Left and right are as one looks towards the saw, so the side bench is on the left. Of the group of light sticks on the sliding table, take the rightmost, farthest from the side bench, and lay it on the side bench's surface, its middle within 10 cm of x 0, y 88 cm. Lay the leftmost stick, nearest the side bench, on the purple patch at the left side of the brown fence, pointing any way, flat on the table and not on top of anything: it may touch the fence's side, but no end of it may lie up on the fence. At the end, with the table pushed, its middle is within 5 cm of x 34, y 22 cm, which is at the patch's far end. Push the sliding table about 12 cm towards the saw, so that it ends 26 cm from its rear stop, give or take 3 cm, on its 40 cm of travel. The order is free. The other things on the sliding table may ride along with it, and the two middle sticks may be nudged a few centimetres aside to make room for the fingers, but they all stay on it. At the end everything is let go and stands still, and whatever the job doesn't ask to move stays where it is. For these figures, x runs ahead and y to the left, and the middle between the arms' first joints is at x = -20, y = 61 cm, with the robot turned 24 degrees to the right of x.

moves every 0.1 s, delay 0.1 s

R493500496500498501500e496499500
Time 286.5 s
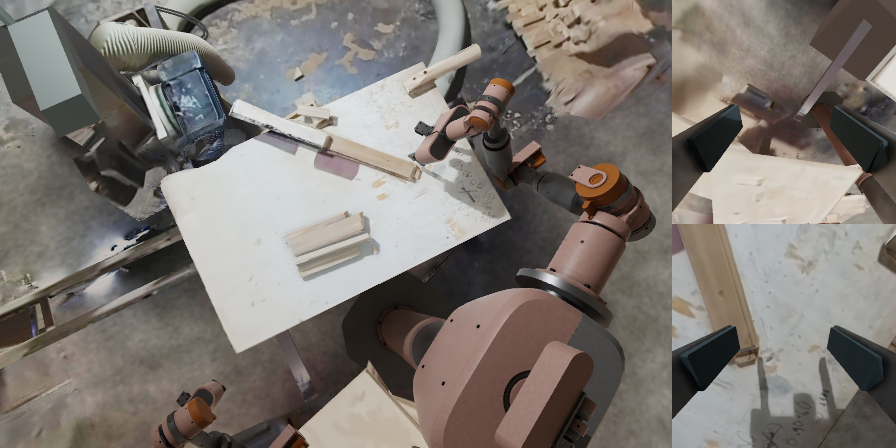C581 R557793347478596516557500582078e613791325 L426790185501600497557502582078e465777151

R472497485500491503500e485498499
R448494470499484504500e471495499
R429490453498477506500e460491498
R419487436499472507500e452487496
R417484422500469507500e448482495
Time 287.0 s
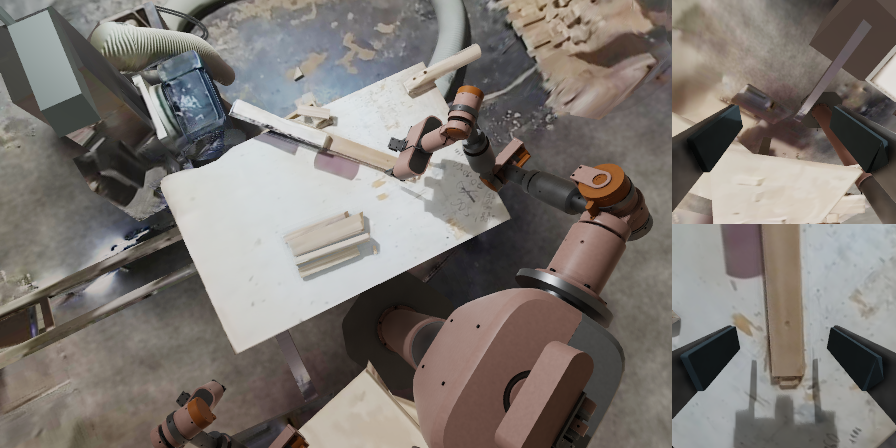C581 R536791333469595507535505593078e602788324 L426790185501600497557502582078e465777151

R422482412501468506500e445477495
R433484408502469504500e446474494
R446487409503471502500e449471493
R460492419504475502500e456472494
R472496433504479501500e464474494
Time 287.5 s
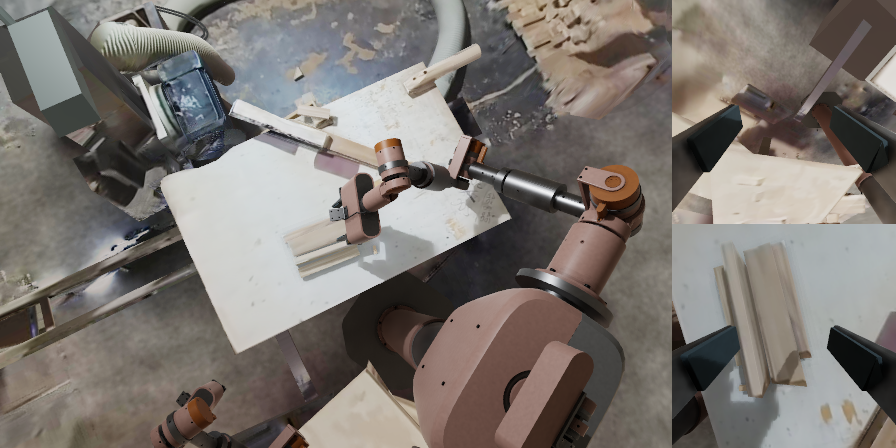C581 R501784289463592489483505598078e577778321 L426790185501600497557502582078e465777151

R483499451504485500500e473479495
R491500471503491500500e483486496
R496500488502496500500e493494498
R499499497
R499498499
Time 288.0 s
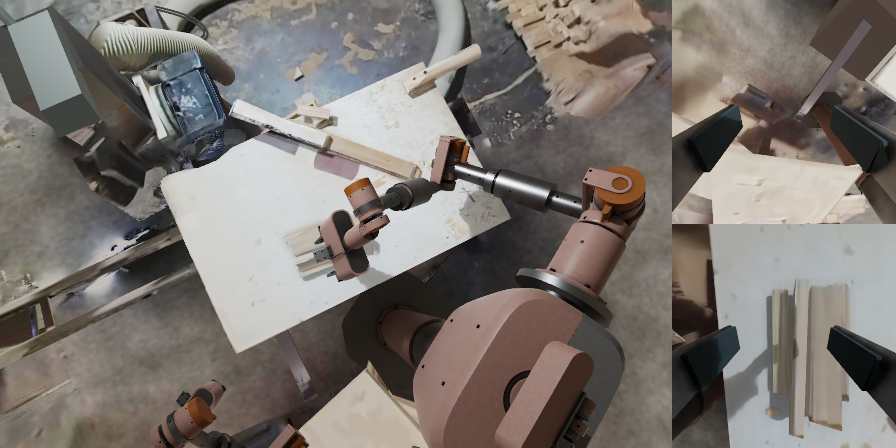C581 R494784271466593486465501594078e567770319 L426790185501600497557502582078e465777151

R499498499
R499499498
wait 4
R502502498502500501493
R504504496504500501493
R507506493505499501482
R508508492506499501483
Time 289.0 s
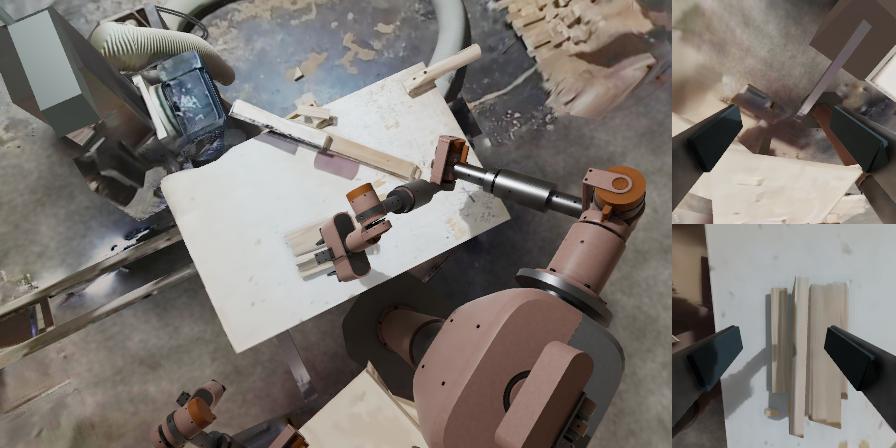C581 R495785271465593490465497594068e567770319 L426790185501600497557502582078e465777151

R508508492506499501494
R508509492506499501486
R507510492506499501486
R506510494505499501494
R504511496
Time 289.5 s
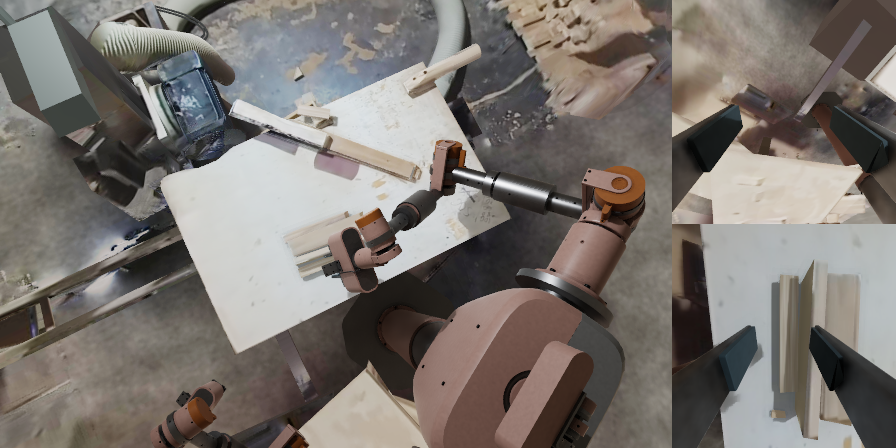C581 R498789267463593499464486592046e567772317 L426790185501600497557502582078e465777151

R502513498
R501513499
R501512499
R501511500
R501510501
